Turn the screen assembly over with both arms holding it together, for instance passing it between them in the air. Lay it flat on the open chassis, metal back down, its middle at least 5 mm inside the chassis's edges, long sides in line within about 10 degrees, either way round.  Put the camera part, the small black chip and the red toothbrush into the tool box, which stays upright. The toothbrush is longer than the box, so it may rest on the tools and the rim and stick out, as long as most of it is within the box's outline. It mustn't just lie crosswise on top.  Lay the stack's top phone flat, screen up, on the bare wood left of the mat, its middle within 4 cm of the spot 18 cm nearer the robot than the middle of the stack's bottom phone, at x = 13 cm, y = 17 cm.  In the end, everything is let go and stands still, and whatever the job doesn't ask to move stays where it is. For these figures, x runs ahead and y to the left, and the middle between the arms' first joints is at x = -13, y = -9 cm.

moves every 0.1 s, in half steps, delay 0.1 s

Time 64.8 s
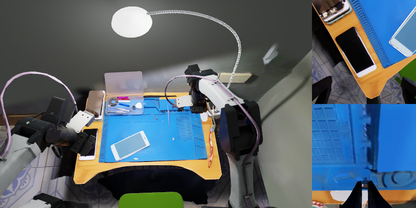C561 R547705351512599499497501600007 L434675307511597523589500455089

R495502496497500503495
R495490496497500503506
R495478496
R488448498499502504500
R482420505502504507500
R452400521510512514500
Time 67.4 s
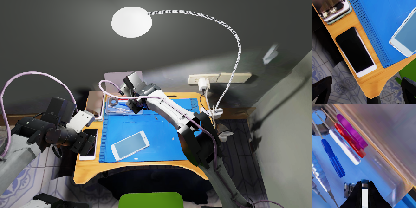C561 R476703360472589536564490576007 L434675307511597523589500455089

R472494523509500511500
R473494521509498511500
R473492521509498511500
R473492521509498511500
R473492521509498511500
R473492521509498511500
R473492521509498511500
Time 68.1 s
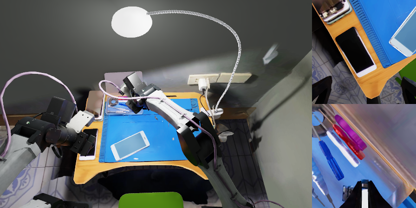C561 R476703361472589537565489575007 L434675307511597523589500455089

R475490520509498511500
R479486514507498511500
R484486510504498508500
R487488507503498505500
R488490505
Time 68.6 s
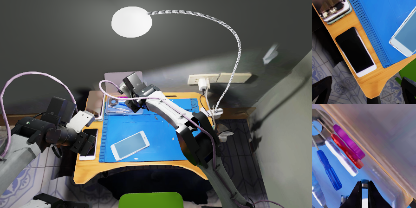C561 R474703363470587539565488575007 L434675307511597523589500455089

R489490503
R491490503
R491490501
R491490501
R491490501
R491490501
R491490501
R491490501
R491490501
R491490501501498504514
R491490501501500504512
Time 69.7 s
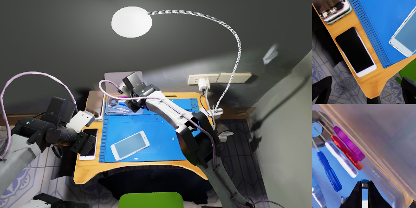C561 R473703363469586540565489575011 L434675307511597523589500455089

R493492502501500503507
R496494501
R496494501
R496496501
R498486499
R499474497
R499444496
R502416492
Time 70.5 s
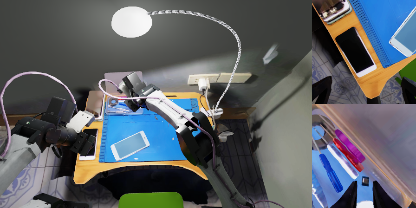C561 R473702364469586540565489575019 L434675307511597523589500455089

R518394483499504502500
R535384469499508502500
R566396449497518501519
R593416437495526503519
R617452427493536502510
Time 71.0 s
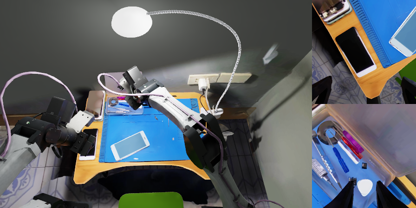C561 R479689356470588538568492573037 L434675307511597523589500455089

R626476430495542503500
R637490436497548503500
R638488440501550504500
R635484441503550505500
R632482440505550506500
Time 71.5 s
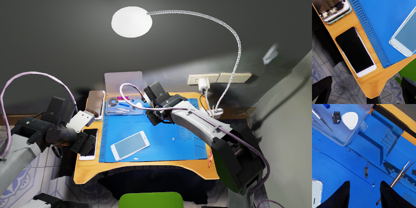C561 R505692338482592535584496554037 L434675307511597523589500455089

R634486439503550505500
R635492435501550504500
R636498433499548504500
R635502429499548502500
R636506427497546501500
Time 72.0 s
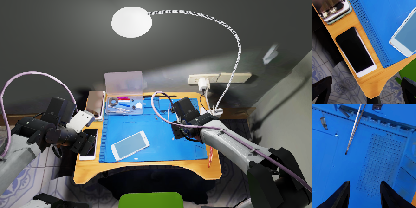C561 R531693323491593535596500527037 L434675307511597523589500455089

R634508424496546499500
R624508430496542499500
R612510430494536498500
R585510441494528498500
R562510448492520498500
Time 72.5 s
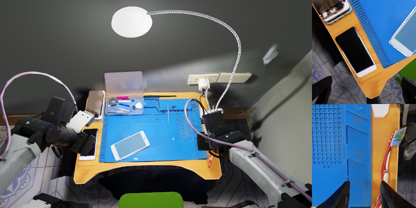C561 R554695312499594535600501500037 L434675307511597523589500455089

R535508463494510498500
R522506471495506496500
R513506477
R513504479
R513504479
R513504479
R513504479
R513504479
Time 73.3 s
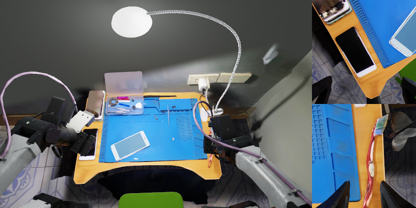C561 R557695310500594534600501497037 L434675307511597523589500455089

R512504481
R510502488
R508502494
R507502498
R505500497
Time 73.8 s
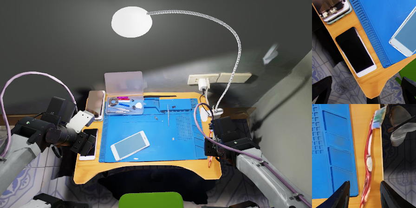C561 R558696307501595533600500496037 L434675307511597523589500455089

R505500497
R505500497
R504500499
R504500499
R504500499
R504500499
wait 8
R499516502
R501530503
R500546506501502503500
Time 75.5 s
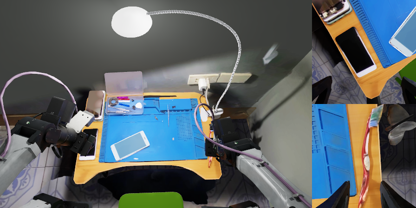C561 R559697306502595532600499495037 L434675307511597523589500455089

R500554513
R497544518
R494530521505502504500
R491514522507500504500
R492512519507500504500
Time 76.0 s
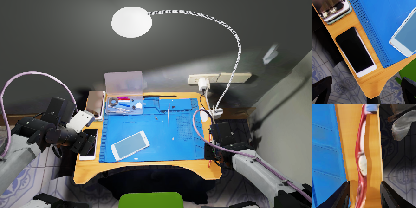C561 R560705306503595531600499494037 L434675307511597523589500455089

R494508513
R494508506502502501500
R494506506
R494506505
R496506505
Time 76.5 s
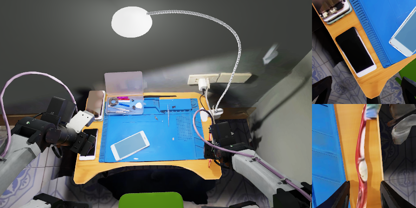C561 R560705307503594533600500493037 L434675307511597523589500455089

R494506505
R494506505
R494506505
R494506505
R494506505
R494504505
R494502505
R494500505
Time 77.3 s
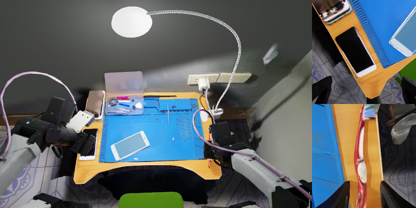C561 R560706307504594533600499492037 L434675307511597523589500455089

R495500503
R495500503
R495500503
R495500503
R495500503
R495500503
R495500503
R495500503
R495500503499498502495
R495500503499498502495
R496500501499498502491
R498500499499498502491
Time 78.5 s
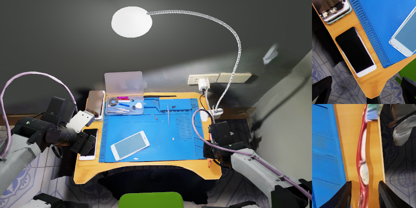C561 R559706308502594533600500492030 L434675307511597523589500455089

R501500498500500500491
R503500499498500499491
R503500497498500499491
R503500497498500499491
R504500495498500499493
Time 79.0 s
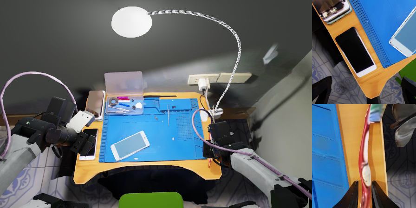C561 R559706308502594533600501493013 L434675307511597523589500455089

R504500495498500499494
R504500495498500499495
R504500495498500499495
R504500495498500499506
R504490495
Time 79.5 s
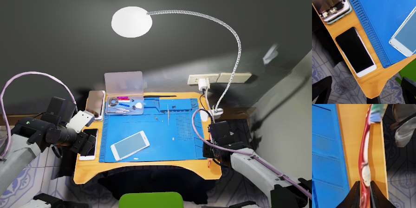C561 R559706308502594533600500493012 L434675307511597523589500455089

R504478495
R501450496
R497424501501496498500
R478408518505486497500
R461408526506476494500
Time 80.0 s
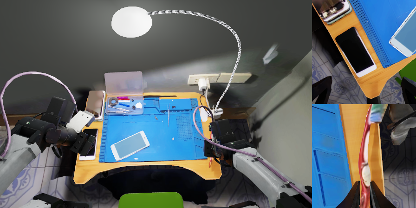C561 R558698309502594534600501494012 L434675307511597523589500455089

R436434532504458487500
R421452540505446483500
R411470552506438479500
R406476561509434478500
R402472568513430477500
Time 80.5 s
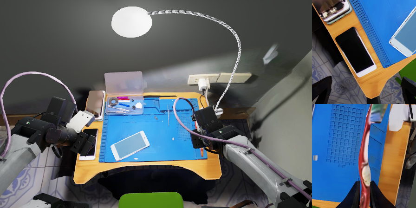C561 R540689318496593536596493528012 L434675307511597523589500455089

R398466573517428478500
R395464574519428479500
R395466576519428479500
R395468576519426481500
R393470574517426480500
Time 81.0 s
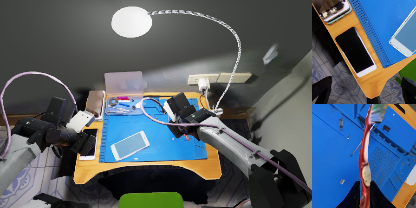C561 R518685332489591540572479566012 L434675307511597523589500455089

R395476570515424479500
R390484564513422479500
R392498559513422479500
R393508555511422478500
R392514552511422478500
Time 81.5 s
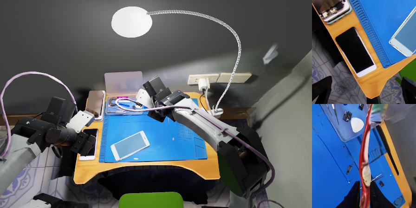C561 R497684347481589542533465588012 L434675307511597523589500455089

R391516554510422480500
R400514546508428481500
R411514537508432481500
R437514520503448484500
R458512506500458487500
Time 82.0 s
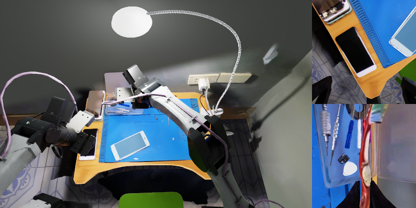C561 R476687360474588540493456590012 L434675307511597523589500455089

R481510494497474491500
R493506489495484494500
R497504489497490497500
R494502492498492499500
R493502496497494501500
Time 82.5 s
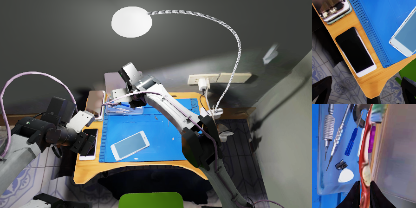C561 R475688360474589537482458589012 L434675307511597523589500455089

R493502496
R494502494
R493500496
R493500496
R493500496
R492500498
R492500498
R492500498
R490510497
R491520495
R490538493499494504500
R488556490497494503500
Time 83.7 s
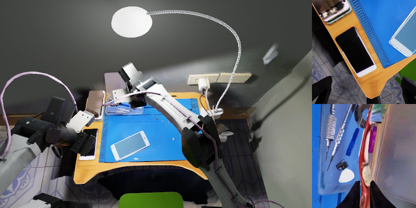C561 R475691359474590536481459589012 L434675307511597523589500455089

R487546494499494504500
R480522502504494508500
R480514504504494508500
R485518500502494507500
R487514500501496504500
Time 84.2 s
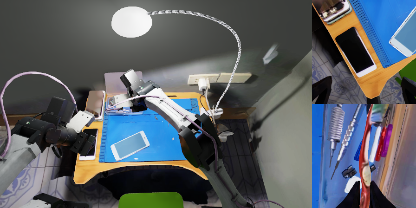C561 R475697358473590535481459589012 L434675307511597523589500455089

R490512499
R491504503501498503500
R492504504
R492506504
R492506504
R492504504
R492504504
R492506504
R492506504
R492504504
R492504504
R492504504
R492504504
R492504504
R492504504
R492500504
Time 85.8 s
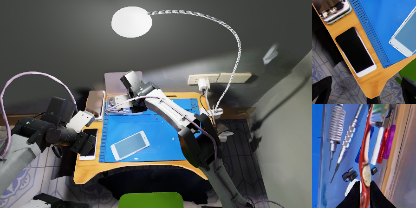C561 R475699358473590535480459589012 L434675307511597523589500455089

R492496504
R492492504
R493492502
R495494503
R496494501501500503517
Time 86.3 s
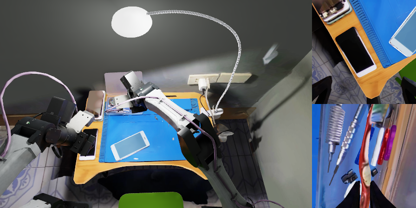C561 R475699359473590535480459589012 L434675307511597523589500455089

R496494501501500503517
R496494501501500503510
R496496499
R498496499
R499496497
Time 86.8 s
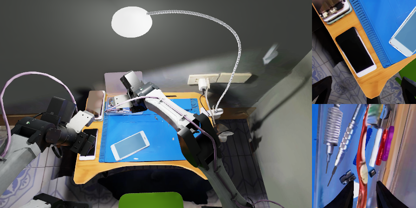C561 R474699359473589536480458589028 L434675307511597523589500455089

R499484496
R499474496
R502440492
R505408489
R517388480497508503500
R531378468494516506500
R557392451486534512540
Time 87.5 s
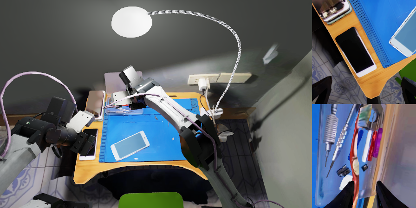C561 R475691358473590535482460590028 L434675307511597523589500455089

R574402443483548520540
R590430434478562525540
R595450437476570530522
R594460445477576533512
R591460449479578535500
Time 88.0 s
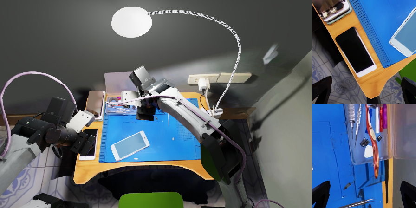C561 R491682344476592530515473595089 L434675307511597523589500455089

R582456450481578536500
R580454450481578536500
R575458452483572535500
R570462455484568533500
R552468466488554526500
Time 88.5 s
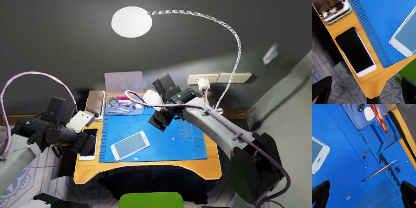C561 R508679334475593528558491581089 L434675307511597523589500455089

R537472476492540520500
R519476485495526515500
R514482490496516511500
R510482495500510508500
R510480495502508507500
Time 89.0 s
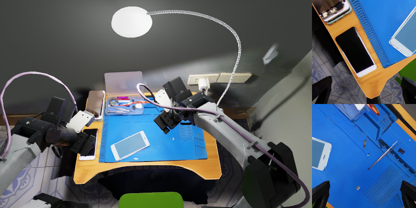C561 R512678331473592528570499571089 L434675307511597523589500455089

R510480495503506505500
R510482495503506505500
R510480495503504505500
R510480495503504505500
R510480495503504505500
R510480495503504505500
R510480495503504503500
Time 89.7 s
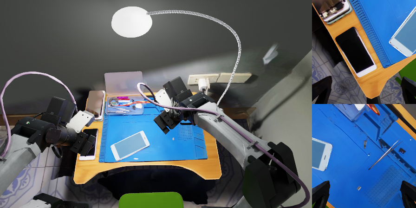C561 R512677331473592527571500570089 L434675307511597523589500455089

R508482496503504503500
R508486496
R508488496
R508488496
R508488496
R508488496
R505488497
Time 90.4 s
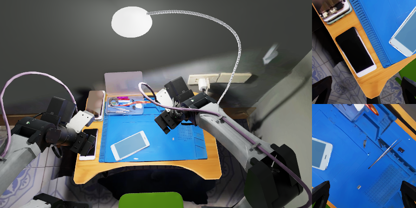C561 R512676331472592528572500570089 L434675307511597523589500455089

R503494499
hold
hold
hold
hold
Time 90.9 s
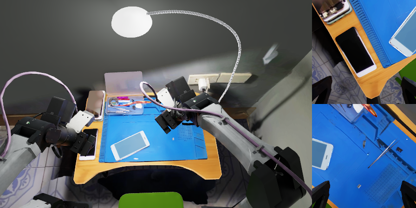C561 R512675331472591529572500569089 L434675307511597523589500455089

hold
hold
hold
hold
hold
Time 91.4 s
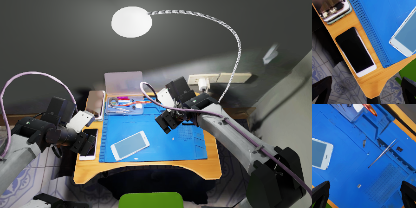C561 R513675331472591529572500569089 L434675307511597523589500455089

hold
hold
hold
hold
hold
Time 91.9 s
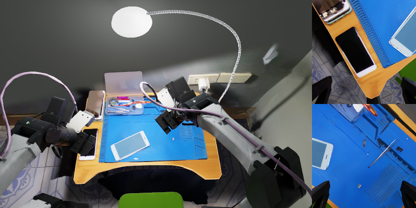C561 R513675331472591529572500569089 L434675307511597523589500455089

done
